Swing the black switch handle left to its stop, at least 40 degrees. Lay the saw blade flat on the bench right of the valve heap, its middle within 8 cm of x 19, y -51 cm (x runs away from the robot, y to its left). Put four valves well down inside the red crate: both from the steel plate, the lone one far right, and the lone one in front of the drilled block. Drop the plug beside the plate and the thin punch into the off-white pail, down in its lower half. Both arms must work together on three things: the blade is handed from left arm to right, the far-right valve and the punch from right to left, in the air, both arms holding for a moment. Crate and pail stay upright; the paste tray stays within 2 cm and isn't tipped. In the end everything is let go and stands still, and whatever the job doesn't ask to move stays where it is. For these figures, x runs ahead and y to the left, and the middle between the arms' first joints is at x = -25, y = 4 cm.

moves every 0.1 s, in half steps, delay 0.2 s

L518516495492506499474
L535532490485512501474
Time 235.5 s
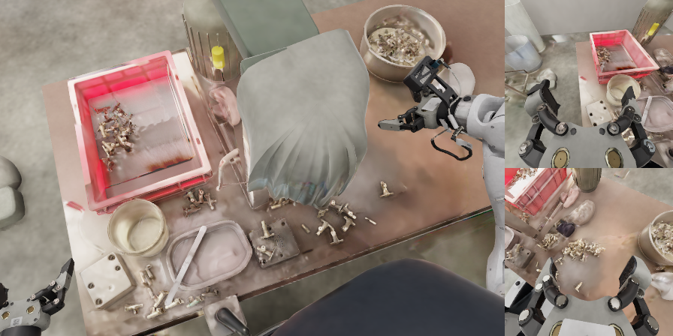C568 R577675360438560551564502576121e629680264 L401668273478527594597501522121e468695175

L557552485476520503460
L573568482468524502460
L583576478463528505460
L587578478463530505460e466476428
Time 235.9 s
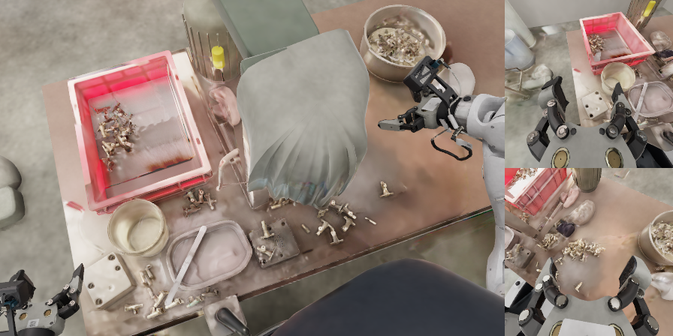C568 R577675360438560551564502576121e629680264 L411678270489543590599504510069e467694168

L588580476463530503471e455470424
L590586475461530504485
L590584475461530504500
L592580477461530504500e438468470
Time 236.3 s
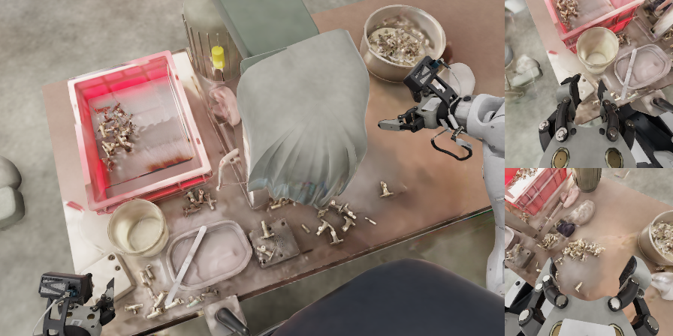C568 R577675360438560551564502576121e629680264 L429695266506565575599507487028e460689158

L583574478463528503500e428462477
L577570477465528503500
L556552484476520503500
L541536490485514501500e453476504
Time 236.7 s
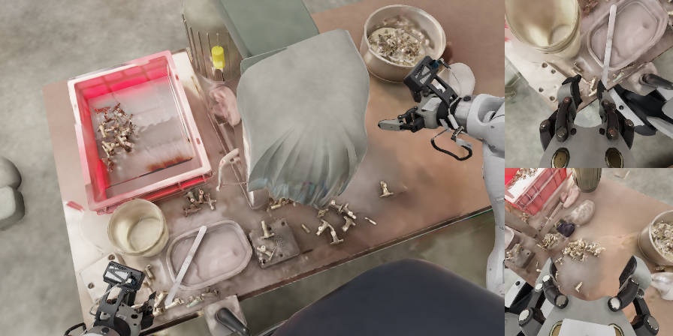C568 R577675360438560551564502576121e629680264 L447711261517583553594502466027e450684154

L519520494491508501500e457476497
L503508497496504501500
hold
hold
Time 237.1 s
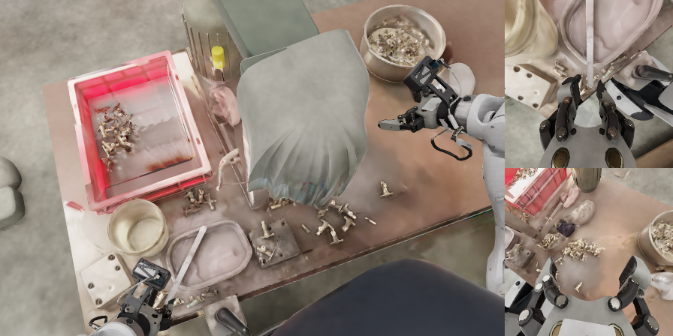C568 R577675360438560551564502576121e629680264 L452715260520587546592500460027e445682155

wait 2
L504510506
L510518509
L513522513e475484500
L512522514e464478501
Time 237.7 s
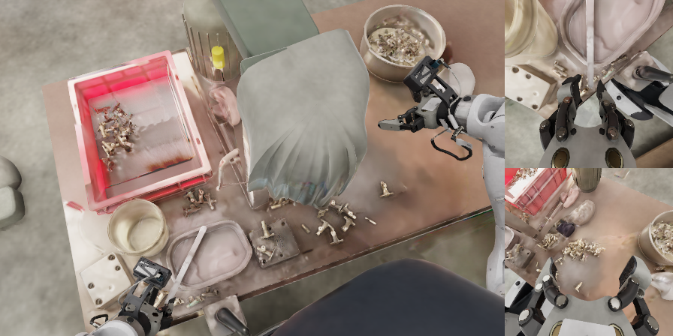C568 R577675360438560551564502576121e629680264 L452717261520587546592500460027e444681155

L504524508
L504522506
L504522506e485490501
L504520506e481486500
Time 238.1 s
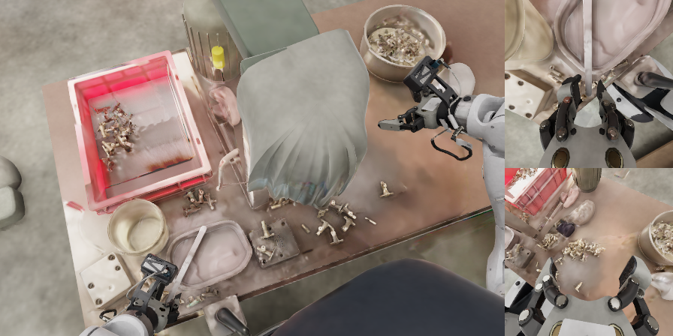C568 R577675360438560551564502576121e629680264 L454722263520587546592500460027e440679156

L499512502499500502473
L498504499499500502473
L500500500500500500486
L500500500500500500488
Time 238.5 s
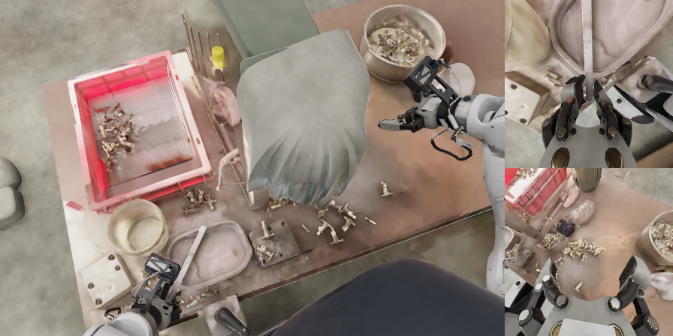C568 R577675360438560551564502576121e629680264 L455724264520587546592500461014e439678156

L500500500500500500488
L500500500500500500488
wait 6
R491508476500492500483 L499482497
R484516451501482498483 L499464496500502500490
R473532420499472496462e539488450 L503456499501508503490
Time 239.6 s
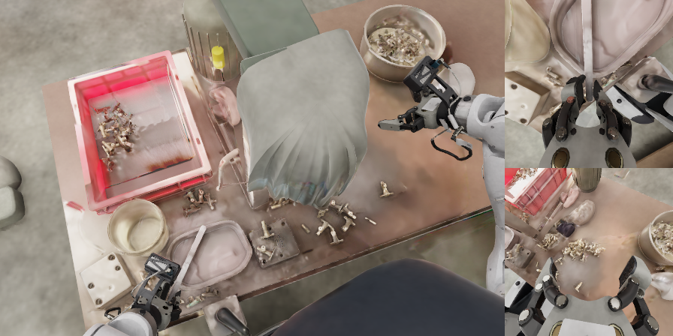C568 R577675359437560549563502578115e631680262 L455723263520587545592499461013e438677156

R465540400497466495470e551480441 L506458500501514503490e456466507
R464548385495460490460 L513462500502520501490e449458509
R458546383496458492473 L516468497501524503490
R453544384496458494469e536474455 L524476497501530503490
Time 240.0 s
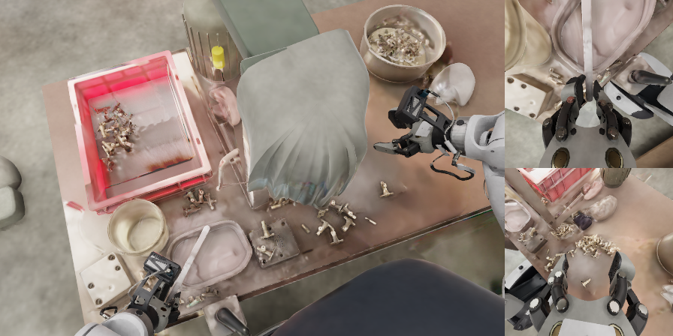C568 R569682340429562532542501591069e636678253 L457715262524587543588500452013e432674158

R451544385493458496480e543462464 L528480497499536502490e460468525
R450546383492456491481 L530486497499538502490e459464531
R445544383492456491490 L528490498499538502490
R438538385494456494494e528460511 L534494500500538500490
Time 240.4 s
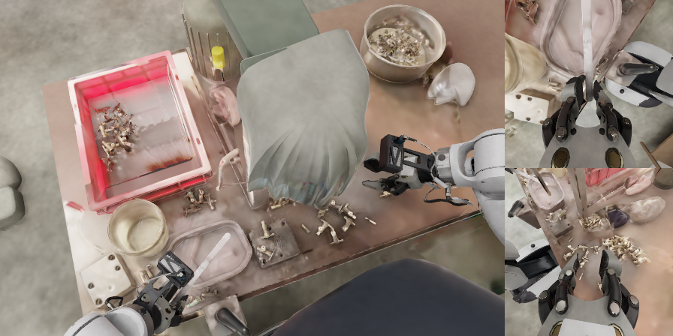C568 R559690316425565507512503599034e642673247 L463711261533587536573500432013e426669162

R435536389494456494500e528454530 L533496502500538500490
R435538391493458489500 L535496501500536500490e474478542
R429530395495460490500 L533494502500534500490e471470543
R419516406503470490500 L523498499499532504490
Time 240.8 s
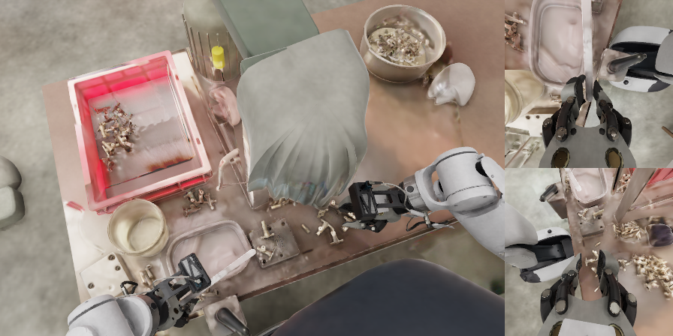C568 R546697294429568482482508598029e645668252 L471710261542587525551500414013e422667170

R413510417508476490500 L523498501501528503490
R405494431512488489500e440524581 L523496501500522500490e486482531
R399482448517500487500e414540584 L516498501500518500490e481474527
R412484461518500491500 L504500501499510502490
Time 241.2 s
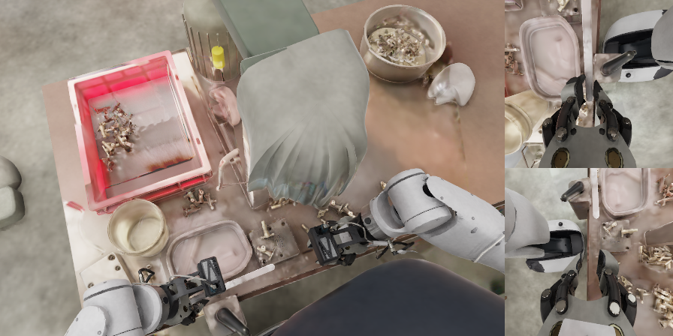C568 R529701277439575474470508595029e637671264 L476710260546587516533500405013e419664177

R418488467514498496500
R440506476507500498500e442518536
R456518481e472496529 Le485472501
R485520495 Le485472501
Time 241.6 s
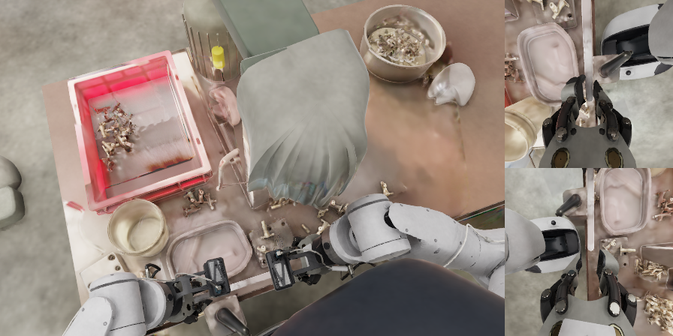C568 R513700271444581483471501596029e623678274 L477710261546588513528500404013e417661179

R496508499 L494500500
hold
L504500499
hold
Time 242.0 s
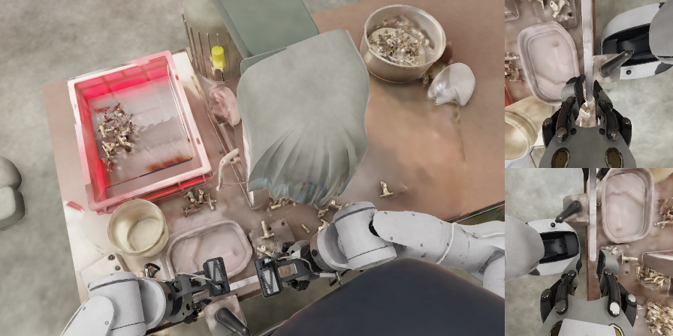C568 R511703270444581483471500596029e621678276 L477710261545588513528500404013e416658180

hold
hold
hold
hold
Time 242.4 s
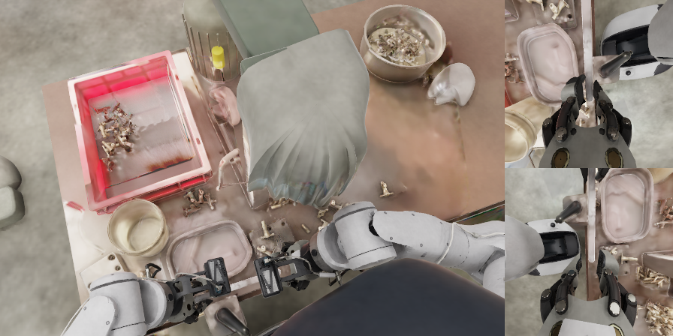C568 R511703270444581483471500596029e620678276 L477710261546588513528500404013e416658180

hold
R490510499500498500500
R480522498500496500500
R478528495e489494515
R481526494500496500500e491488520
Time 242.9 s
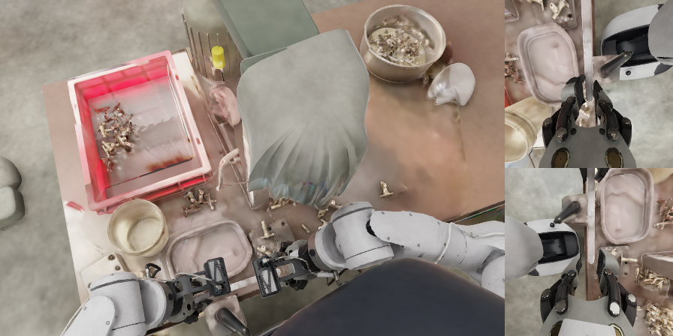C568 R509705270444581483470500595029e619678277 L477710261546588513528500404013e415658180

R487526500
R488522498
R493510496500500500472
R497504495500500500472e500494506
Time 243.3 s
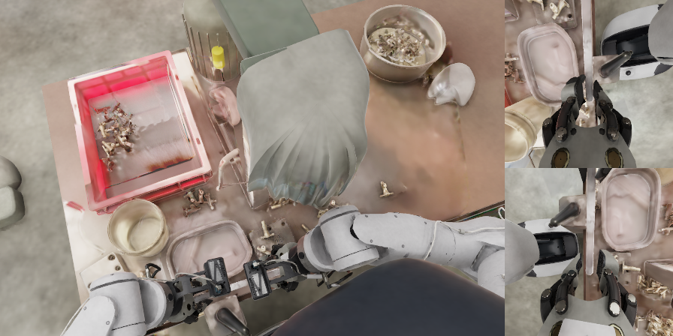C568 R506710270445581482469499595029e617678279 L477710261546588513528500404013e415658180

R501502498498500499485e502494507
R503500499500498500487
R503500499500500500487
R502500501500500500488
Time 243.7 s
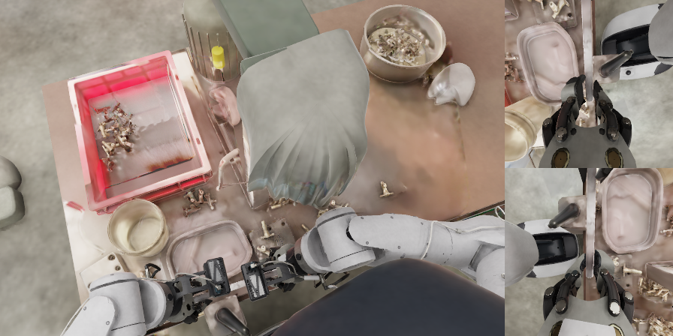C568 R505710269445581482468500595013e617678279 L477710261545588513529500404013e415658180

hold
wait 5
L500500500500500500514
L500500500500500500514
L500500500500500500511
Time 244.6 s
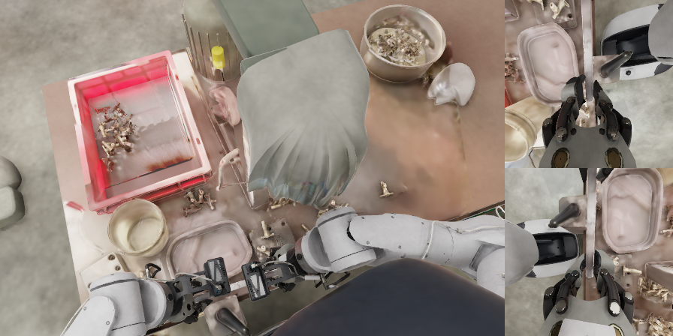C568 R505710269444581482468500595013e617678279 L477710261546588513528500404015e415658180

hold
hold
hold
hold
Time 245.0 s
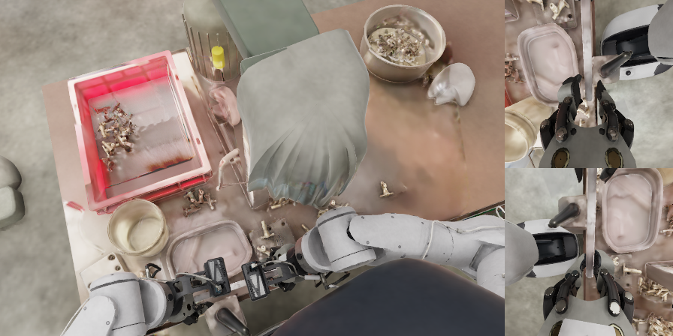C568 R505710269444581482468500595013e617678279 L477710261546588513528500404026e415658180

L500500500500500500507
L500500500500500500507
hold
hold
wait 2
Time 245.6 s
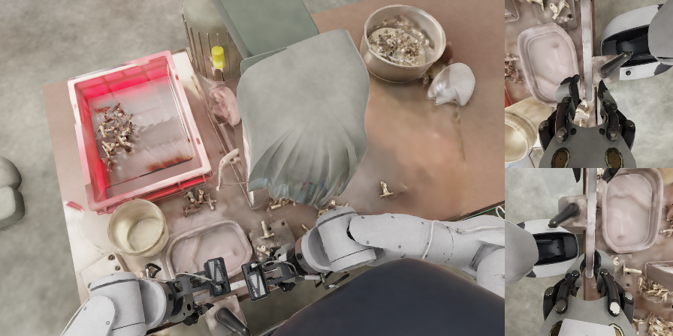C568 R505710269444581482468500595013e619676279 L477710261546588513528500404032e415657180

R523500507 L496492499
R545500517 L493484496
R566504536501508498490 L491480495499498502500
R577506548501514498490 L496478492499498504500
R596508561503520499490 L512486489496498507495e487472513
R612510570503522499490 L525496487493496508495e488476524
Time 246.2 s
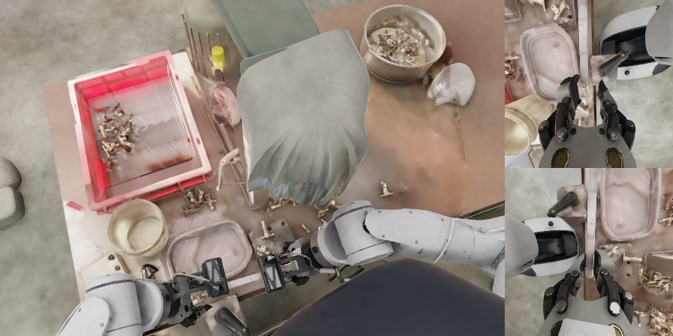C568 R516710275443580484472500596013e631666277 L476706259545588513529499404032e414656181

R620512577501524496490 L544512481490496511490
R621514579502526494490 L562522478487494513492
R620514583502528492490 L579528475485494514487
R620512585501530492490 L586532473484494516491e525522584
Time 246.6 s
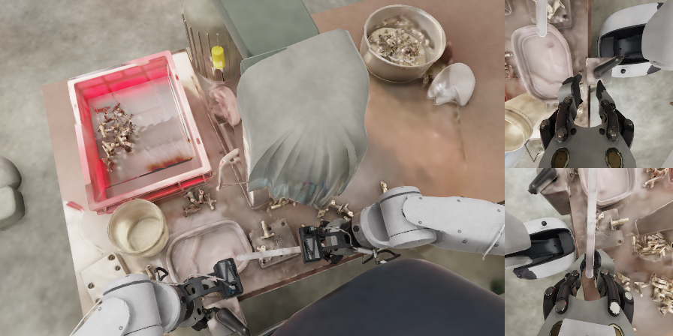C568 R536710289438578494489499599013e647640272 L484708256537592509535495407022e415655188

R617510588501532492490 L585532473485496514490e529512587
R616508590501532492490 L571534475487496515494
R609502592502534492490e488424486 L559536481488496511500
R606500595502536494490e489444490 L550540482489498509500e529506554
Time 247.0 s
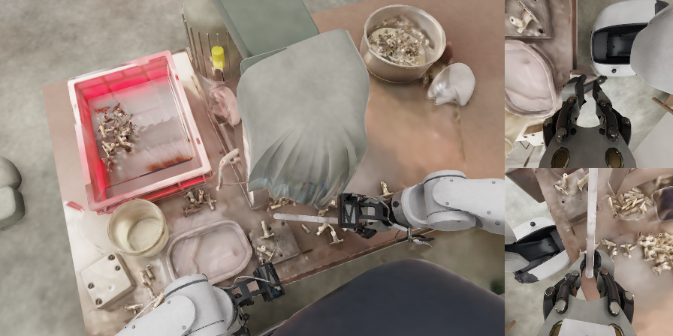C568 R558712306440580506511501599013e649614269 L500715251526597501542489410007e420660202

R605506591499534496490 L531546483492498506494e515494538
R603510590499534496490 L514546488496500505494
R599512591499534496490 L500544487
R597514590499532496490 L494542486e489484501
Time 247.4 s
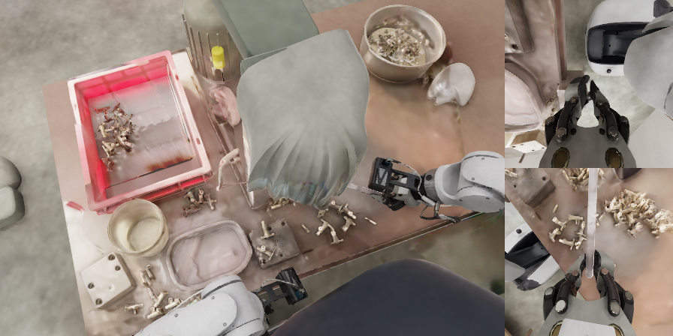C568 R578712324445581521536500593013e648606267 L507723249522598496544487411000e425661210

R596526586499530497490 L478528482e476468496
R595534583499528497490 L463514486
R592542580499526497490 L465504484
R585544580499524497490 L466504483
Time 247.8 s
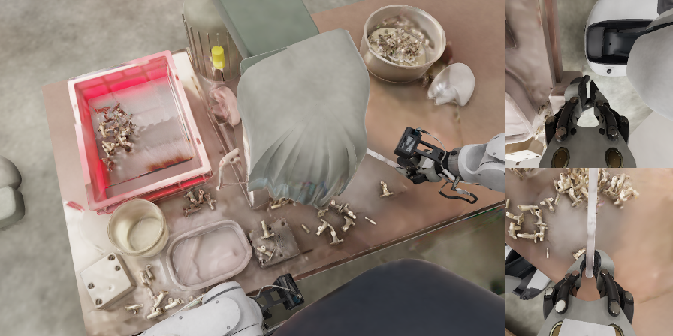C568 R598717342453583531555500583013e648611269 L505728246522597496544486411000e423659209

R570542565498520499490 L469504486e476466490
R553536551499516502490 L473504487e478462495
R532536531500510500490 L472504489
R517538520 L475504492
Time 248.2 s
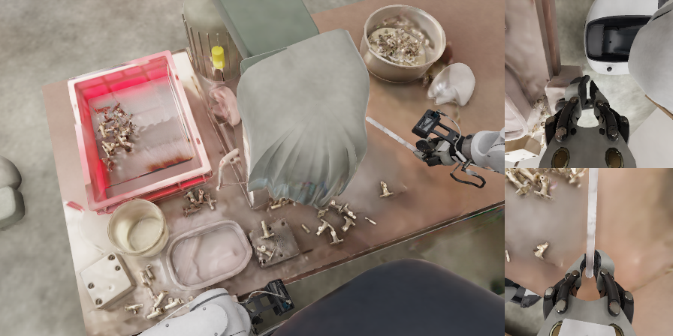C568 R614724356459584536566500575013e650623271 L500729243523597496544486411000e419655206

R506540508 L478502495
R501540504 L478502495e489478494
R497524501 L482504496e492480499
R496508501 L484506497
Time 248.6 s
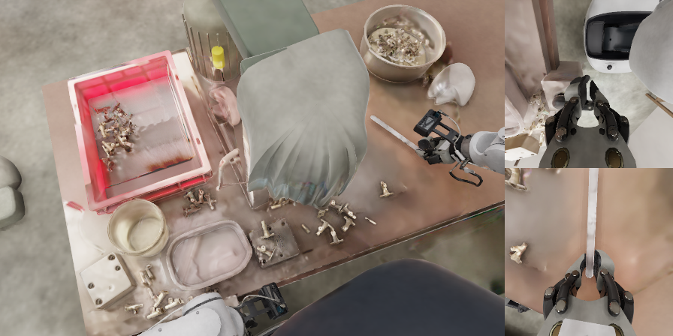C568 R616732358461584537568499574013e650631271 L498728242524597496544486411000e417652204

R497498503 L484506497
R497498503 L484506497
L484506499
L484506499
L484506499
L484506499
L484506499
L485506499
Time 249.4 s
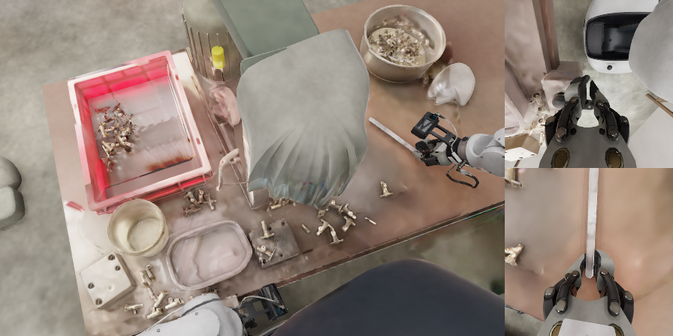C568 R616733358460584537568500574013e649634271 L498728242524597496543486411000e416650205

R502500501500502500515 L491484501
R502500501500502500515 L496462505
R501500498500500500515 L496444518501492503514
R501500498500500500506 L493436523504488501507
R501484496 L459444531506476502510e476448477
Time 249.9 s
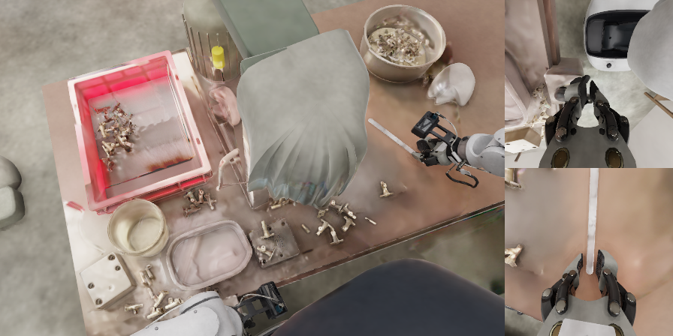C568 R616733358460584538568499573028e650633271 L497722243522598495546485413003e415647204

R502468492 L429454536506466500505e467442452
R498460480499498497500 L405470534508456502510
R491460468 L400482529510450503507
R475470448496496494491 L400498518510450503506
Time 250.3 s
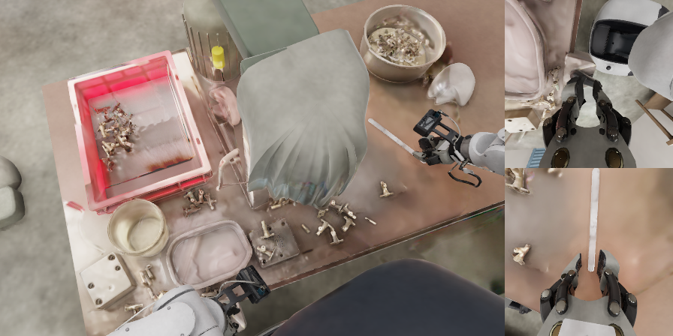C568 R615728357460584538568500573030e650626271 L485712249521598505565489425014e411639197

R463480431494494492491 L402508510508450502500
R448492414492490491490 L405516503507448504500
R442498408493490489495 L406520499507448504500
R437502404490490491500 L407522495508450502500
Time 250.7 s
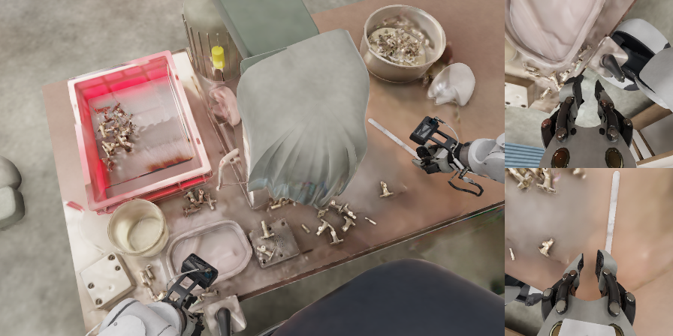C568 R608724344463586534565499576020e648614270 L464713253515597518589495454020e408634180

R433504403489488490500 L403522494508450502500
R433508407491488489500 L401524493506448502500
R432508406490488491500 L404526492506448502500
R437508410490490491500 L410524492506452502500
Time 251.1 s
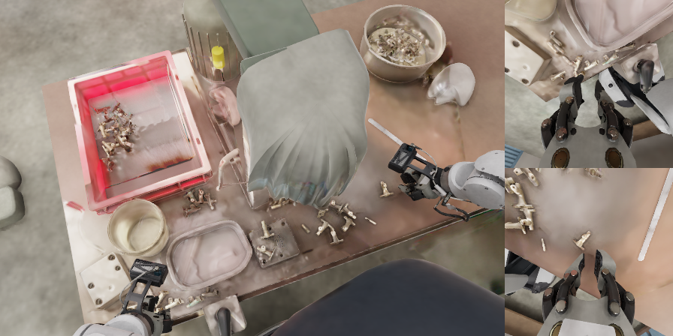C568 R595725325468591526560498580018e647607269 L445716253504596528599499489020e409631168

R442508420492490491500 L415522489506456502500
R451508436493492496500 L435518492505466504500
R463506452494494498500 L452514493501476503500
R481502475 L479510493500488500500
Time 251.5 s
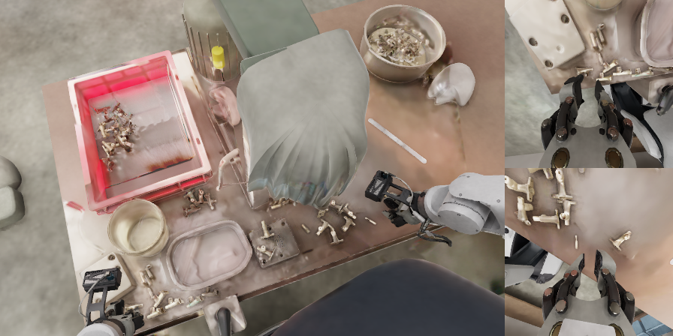C568 R584726310473594519555499584018e647608270 L428720252493594533598500520020e410629162

R490502491 L489504494
L499502496
hold
hold
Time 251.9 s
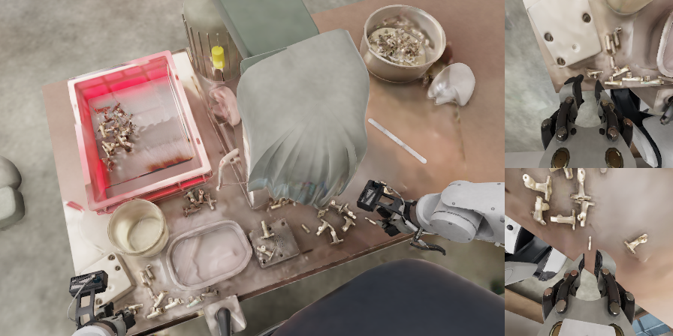C568 R581727307473595517553500585018e647610271 L425721251491594533597500525020e410629161

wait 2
R500504500 L498504499500502500500
R497510501500502500500 L497506503500504500500
R496512501 L494506504500504500500
R496512499 L496506505500504500500
R496512499500502500500 L496508505500506500500
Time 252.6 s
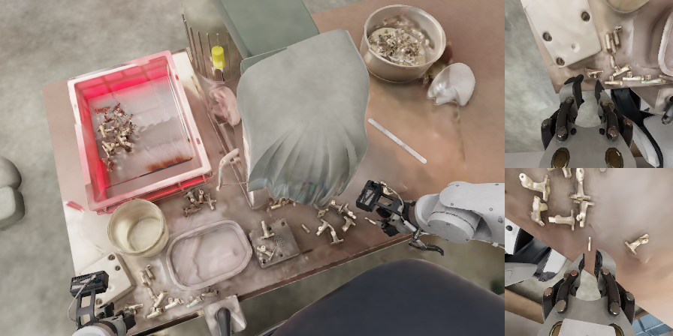C568 R581728307473595517554500584018e647612271 L425722251492594533597500523020e410629161

R498512499 L498508506
R496512499 L496506505499504502500
R497514501 L498506506499506502500
R496514501 L498506506500506500500
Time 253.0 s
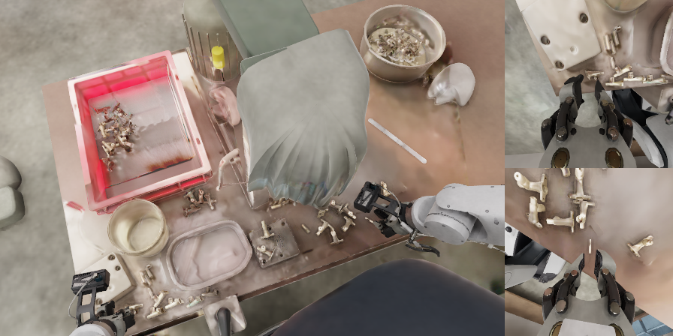C568 R581730307473595518555500584018e648615272 L425723252493594533598500520020e410630162

R496512499500502500500 L496508505
R498512499 L496510505500504500500
R498512499 L498510506500506500500
R498508499 L496510505
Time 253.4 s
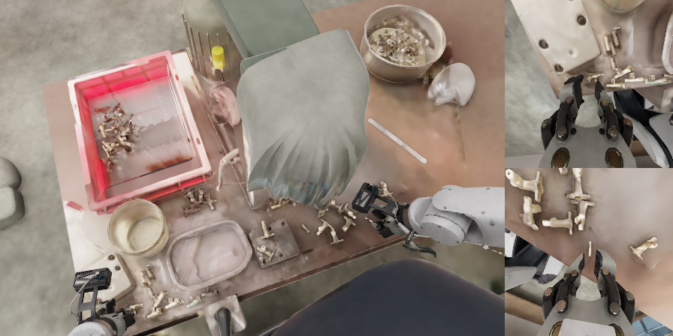C568 R580733307474595518555499583018e648618272 L425724253495594533599500516020e410630163

L496512505499502502500
L499514504500504500500
L499514504
L497514503
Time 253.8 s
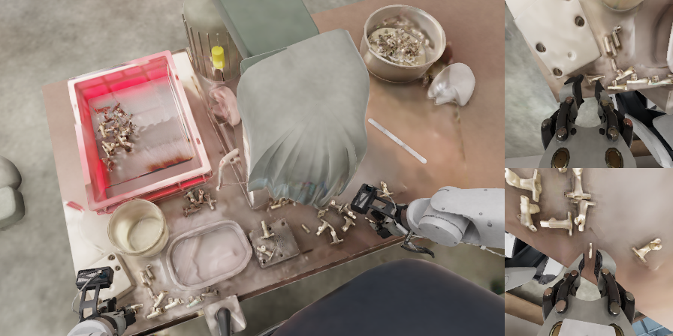C568 R580734307474595518556500583018e649619272 L425727254496594534599500514020e410631164

L499512504
R500502500 L499506502
R500504500
R500506500
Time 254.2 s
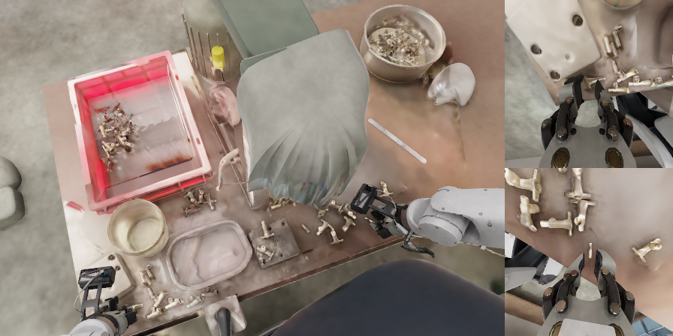C568 R580734307474595518556500583018e649620272 L425729254496594534599500514020e409632165

R500506500
R500506500
R500506500
R500506500
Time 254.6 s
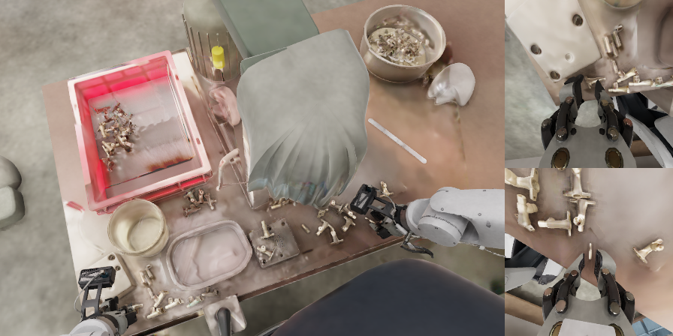C568 R580735307474595518556500583018e649621272 L425729254496594534599500513020e409632165

R500500500
R500500500
hold
hold
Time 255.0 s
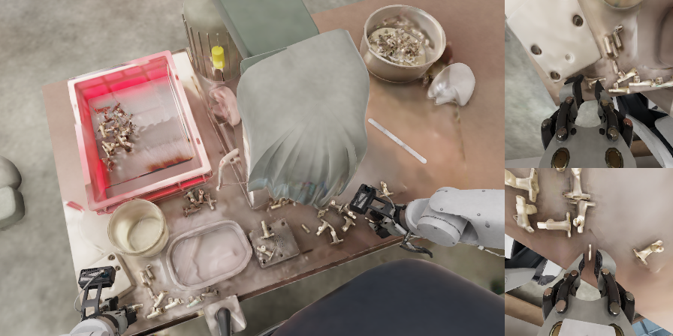C568 R580735307474595518555499583018e649621272 L425729254496594534599500513020e409632165

L500504500
L500508500
R500500500500500500482 L501508498500500500481
R500502500500500500482 L501504498500500500481
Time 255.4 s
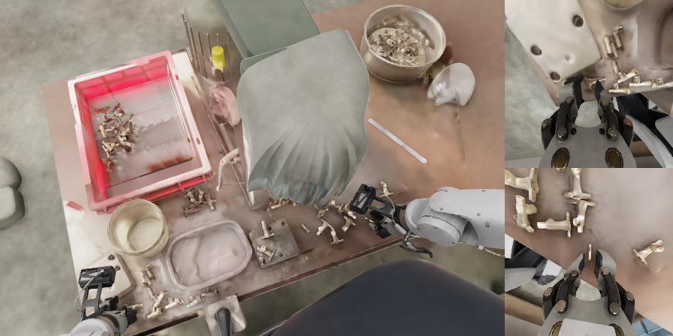C568 R580735307474595518555499583018e649621272 L424729255496594534599500513020e409632165

R500502500500500500493 L500500500500500500491
L501500498498500499495
L501500498498500499495
L501500498500500500495
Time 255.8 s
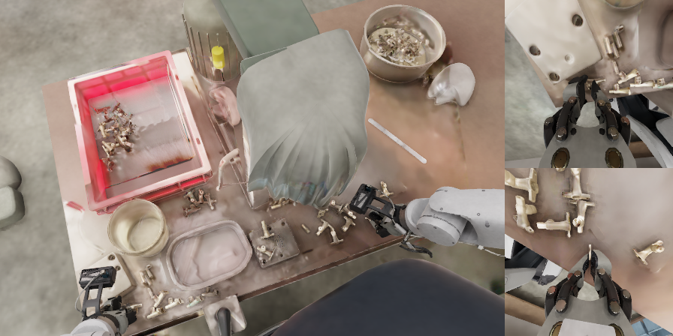C568 R580735308473595518556500583003e649622272 L424730255495594534599500513006e409632165

hold
hold
hold
hold
